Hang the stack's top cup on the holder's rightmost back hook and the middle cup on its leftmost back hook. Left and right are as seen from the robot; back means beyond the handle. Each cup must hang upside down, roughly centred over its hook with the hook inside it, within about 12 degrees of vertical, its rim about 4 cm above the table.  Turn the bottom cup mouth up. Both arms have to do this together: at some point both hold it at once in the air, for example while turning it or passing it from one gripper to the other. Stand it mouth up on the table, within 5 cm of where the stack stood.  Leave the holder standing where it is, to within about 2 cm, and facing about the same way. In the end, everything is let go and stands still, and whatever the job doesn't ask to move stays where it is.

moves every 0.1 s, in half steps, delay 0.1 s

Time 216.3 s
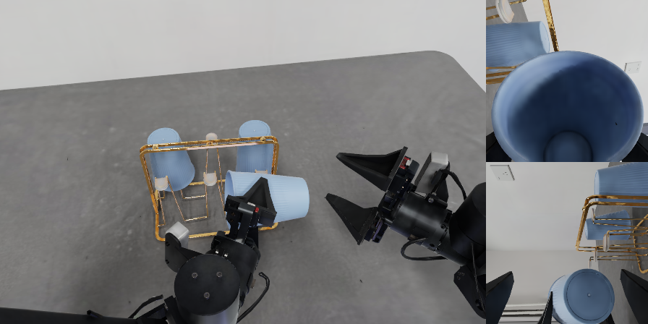C548 R528604335418500558499600499088 L501609331533507594518402501074

R519446505 L518506499500506536490
R515440506 L522506500501508543490
R513458506 L522508500501510545490
R507478505 L523510498501510545490
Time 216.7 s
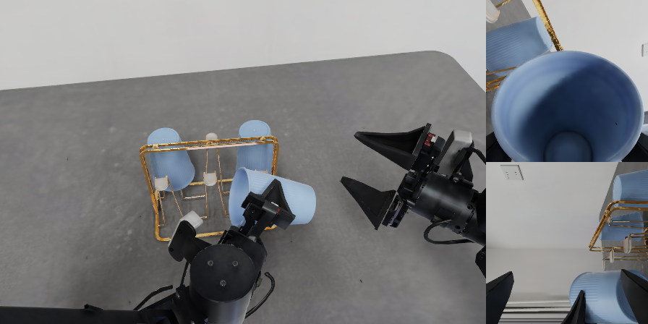C548 R530594336418500557499600499088 L504610332534515593541409500074

R505492505 L523508498501508545490
R503498505 L521508497501508545490
R503496505 L518510499501508545490
R503496505 L516512501501506545490
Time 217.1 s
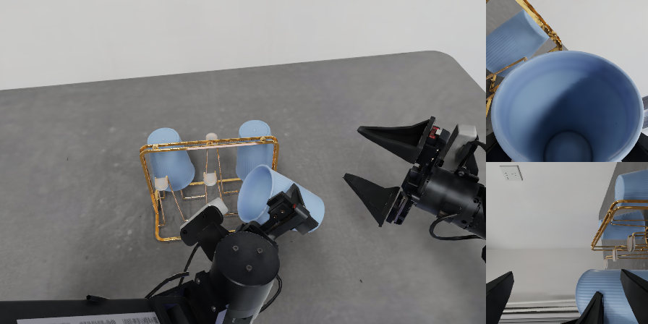C548 R530594336417501556500600498088 L508612331535524591563422496074

R503496505 L518510501501506545490
R503496505 L516508501501506545490
R503496505 L516510501501506543490
R503496507 L512516500501506543490
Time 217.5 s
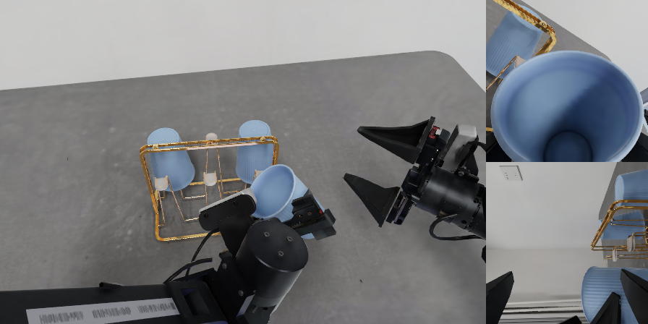C548 R530594336417501556500600498088 L512613332532533589581441493074

R503496507 L512518502501508545490
R503494505 L508526503503508545490
R503494505 L505532505503506545490
R503494505 L501542506503506543490
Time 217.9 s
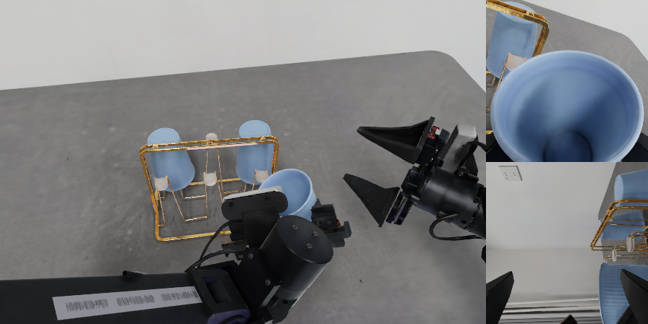C548 R530594336417501556500600497088 L513619332526541587593465489074

R503494505 L498546510501506543490
R503494505 L496548512501506543490
R503496505 L494548513503506543490
R503496507 L494526509504502527490
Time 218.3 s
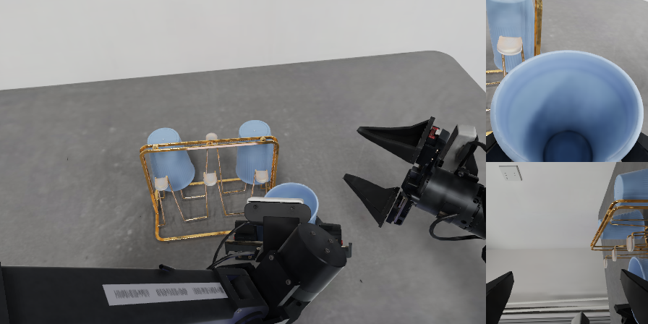C548 R530594335417501556500600497088 L513629334519547586598491483074

R503496505 L497522508503500517490
R503494505 L498520510504500511490
R503494505 L498526510503500509490
R503494505 L499520508503500507490
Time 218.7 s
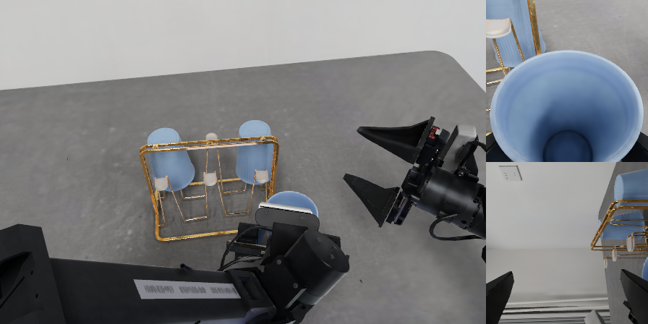C548 R530594336417501556500600497088 L513634335516549586598500482074

R503496505 L497518506
R503496505 L497514506
R503496505 L497512506
R503496505 L499512506
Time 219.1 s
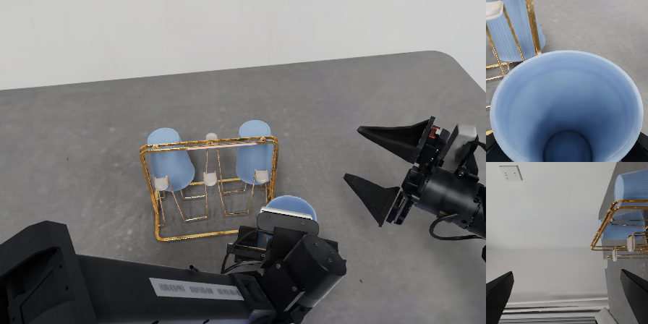C548 R530594336417501556500600497088 L513638335516549586598501481074

R503496505 L499514506
R503496505 L497512504
R503498505 L498506502
R503498505 L498506502
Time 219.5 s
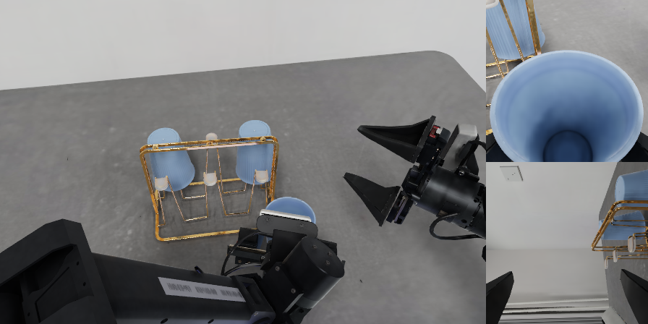C548 R530593336418501557500600498088 L513639336516548586598501482074

R502498502 L498506502
L498506500
L496506499
L496506499
L498506500
L496506499
L496506499
L496506499
L496506499
L496506499
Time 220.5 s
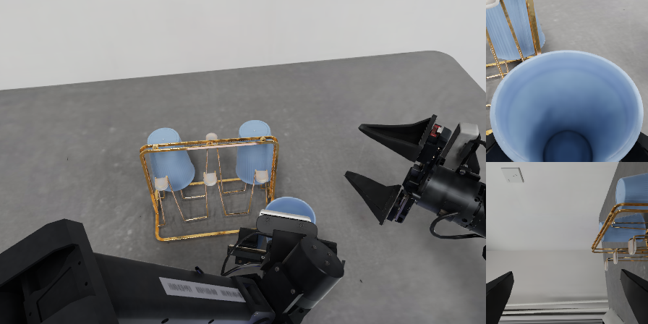C548 R531593336418501557500600498088 L513639336516547587598500482074

L498506500
L498504500500498502517
L498504500500500502517
L498504500500500502512
hold
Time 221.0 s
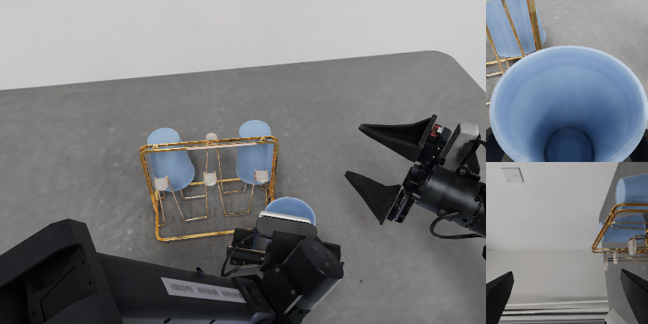C548 R531593336418501557500600498088 L513640336515548586598502482089

L502496500
hold
L502496500
L499488484
L495478469
L492460450
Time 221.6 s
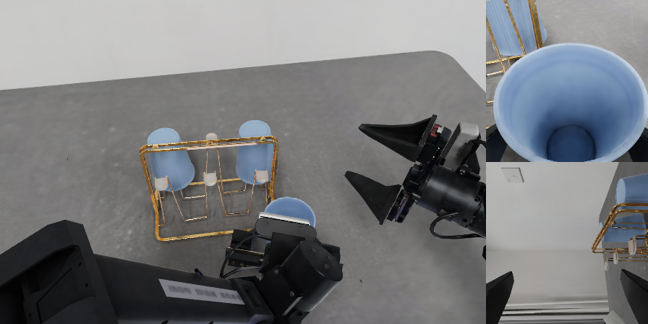C548 R531593336418501557500600499088 L512639333515548586598503481089

L489450442
L485430455
L482414471
L482410485
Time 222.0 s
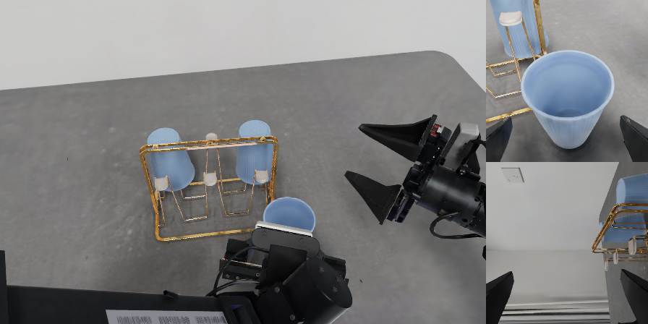C548 R531593336418501557500600499088 L510629325516548586598502481089

L488414488
L489434490
L491448492
L495470495
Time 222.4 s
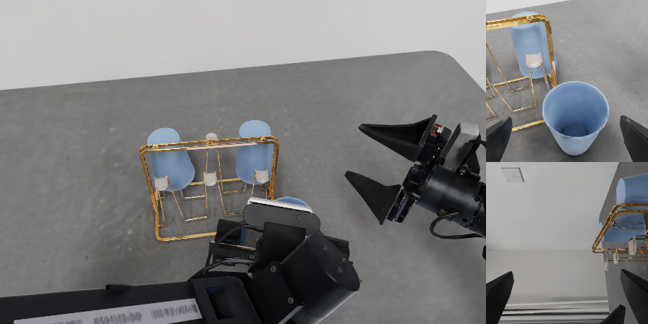C548 R531593336418501557500600499088 L508614323515548586598502481089

L498484498
L500492498
L502490498
L502488498
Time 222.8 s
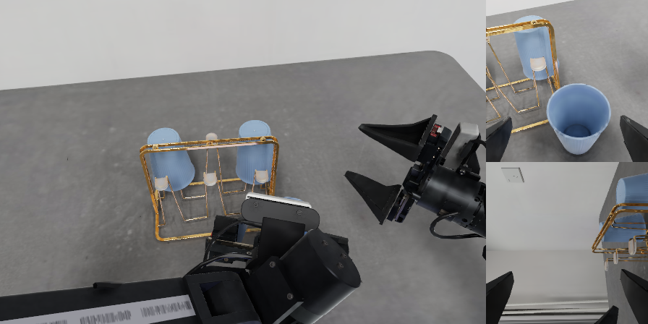C548 R531593336418501557500600499088 L507613323515549586598503481089

L502488498
L502490500
L502488500
L502488500
L502488500
L502488500
L502488500
L502492500
L502496498
hold
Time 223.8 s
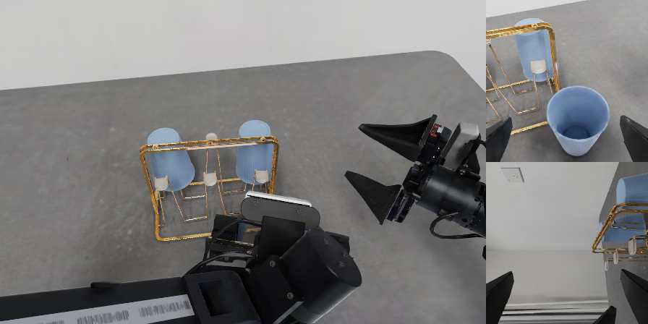C548 R531593336418501557500600499088 L507612323515548587598502482089

hold
hold
hold
hold
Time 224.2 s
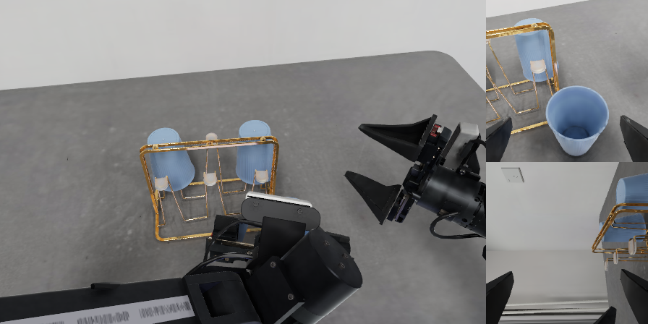C548 R531593336418501557500600499088 L508612323515548587598502482089

hold
hold
hold
hold
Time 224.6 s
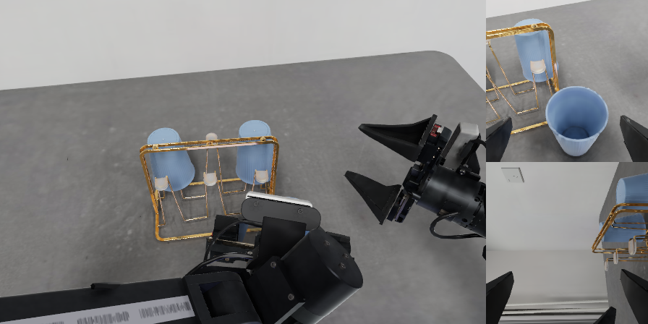C548 R531593336418501557500600499088 L508612323515548587598502482089

hold
hold
hold
hold
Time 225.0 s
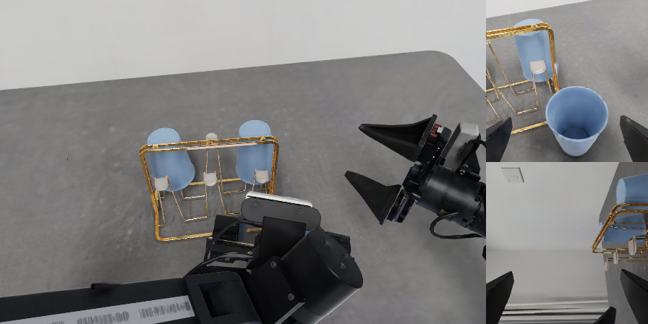C548 R531593336418501557500600499088 L508612323515548587598502482089

done
